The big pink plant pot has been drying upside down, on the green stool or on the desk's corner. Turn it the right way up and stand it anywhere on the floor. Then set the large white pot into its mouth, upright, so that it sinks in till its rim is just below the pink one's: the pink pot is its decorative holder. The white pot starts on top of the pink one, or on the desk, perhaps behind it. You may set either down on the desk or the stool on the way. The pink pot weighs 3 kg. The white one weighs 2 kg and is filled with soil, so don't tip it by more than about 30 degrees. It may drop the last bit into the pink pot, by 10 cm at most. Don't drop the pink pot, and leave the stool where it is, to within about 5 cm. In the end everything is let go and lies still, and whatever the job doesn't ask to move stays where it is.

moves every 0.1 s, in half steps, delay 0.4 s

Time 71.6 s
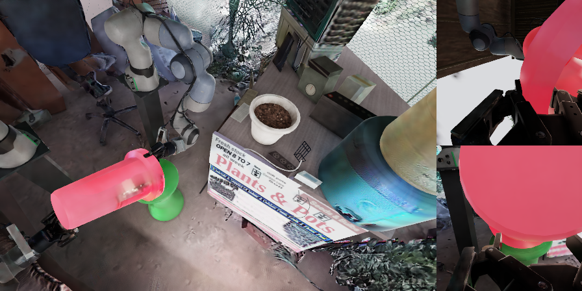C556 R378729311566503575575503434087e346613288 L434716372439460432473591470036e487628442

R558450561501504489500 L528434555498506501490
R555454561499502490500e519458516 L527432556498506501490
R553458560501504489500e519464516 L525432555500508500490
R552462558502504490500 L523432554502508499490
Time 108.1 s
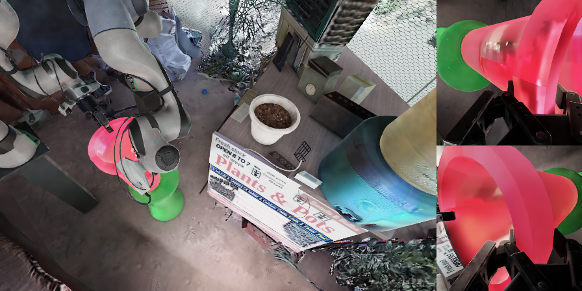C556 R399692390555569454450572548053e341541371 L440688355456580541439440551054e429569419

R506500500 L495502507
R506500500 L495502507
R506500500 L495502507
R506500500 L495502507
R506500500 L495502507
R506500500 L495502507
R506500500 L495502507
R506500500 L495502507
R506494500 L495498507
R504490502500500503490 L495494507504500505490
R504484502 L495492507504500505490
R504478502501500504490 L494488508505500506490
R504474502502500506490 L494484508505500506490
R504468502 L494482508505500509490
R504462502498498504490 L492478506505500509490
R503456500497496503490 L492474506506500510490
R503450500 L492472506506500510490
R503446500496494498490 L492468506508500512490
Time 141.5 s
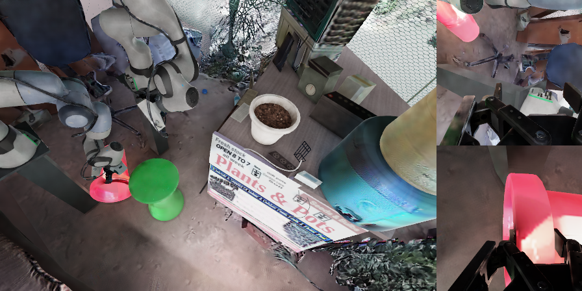C556 R350820387459589482468504595053e376650393 L431676420431560541448420530084e433542453

R503506500
R503506500
R503506500
R503506500
R503506500
R503506500
R503506500
R503506500
R501502502
R500498503497500500490
R498494504
R497490503496500498490
R495486507493500498490
R494484508493498498490
R493480511493500498490
R492476512492500499490
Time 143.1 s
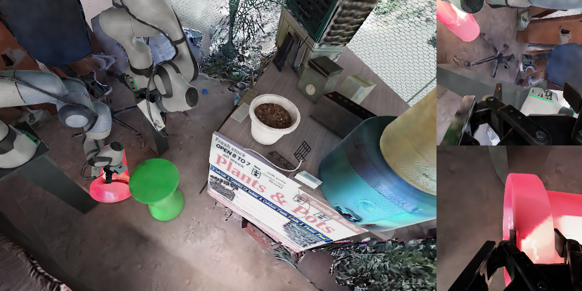C556 R350820387459589482468504595053e376650394 L430676420431560541448420530084e433542453

R492472515493500501490
R490470519493502501490
R490466522493502501490
R490464525493502501490
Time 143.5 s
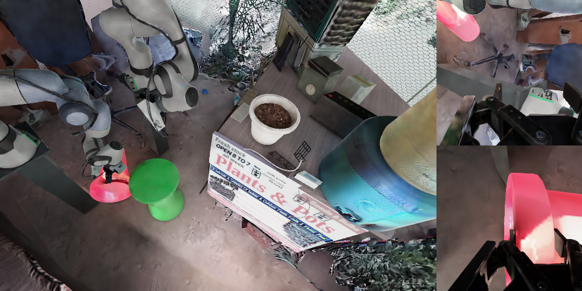C556 R350820387460590480467506594053e375650396 L430676420431560541448420530084e433542453

R488458529493504501490
R486454533490504501490
R486450539490506501490
R484444543490506501490
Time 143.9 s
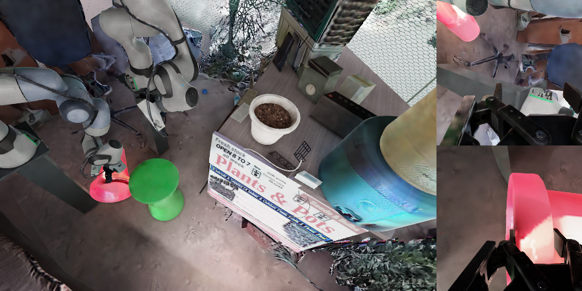C556 R350820387462590478466508594053e373650399 L430676420431560541448420530084e433542453

R482440550488506502490
R480436554487506500490
R477432559486508502490
R475430563484508500490
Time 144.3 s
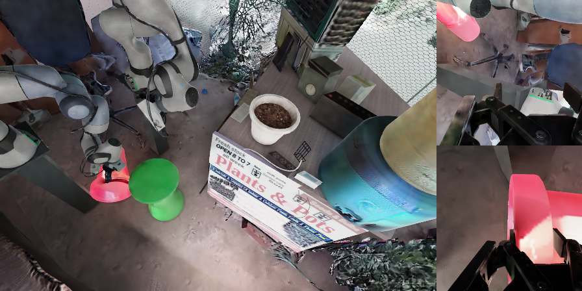C556 R350819387463590476466511593053e372649402 L430676420431560541448420530084e433542453

R475428569484508500490
R474426575483506499490
R478424582482504497490
R482424589482500497490
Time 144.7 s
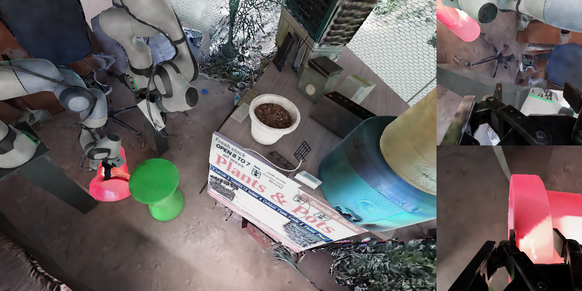C556 R349815390465589471465516592053e368646409 L430676420431560541448420530084e433542453

R487424595480496496490
R491426600480494496490
R496428603482490494490
R500432605482486494490
